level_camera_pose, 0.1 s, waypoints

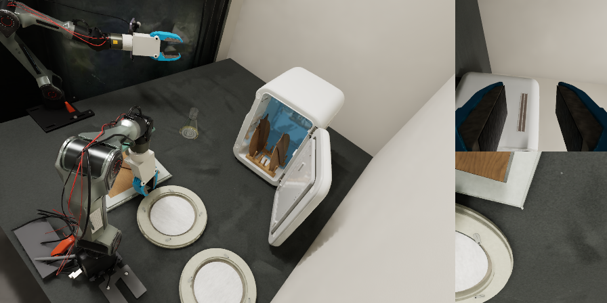R -66 827 574, 18 98 1, 46 -9 88, 23. L -60 541 1083, 95 -2 30, -6 -99 11, 49. Camera 863, 19 69 70, 96 -27 0
R484707394518598501546491588023 L485635521595498530494401511049

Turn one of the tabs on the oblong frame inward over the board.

R483709393516599501546492588023 L485635521595498530495401510050
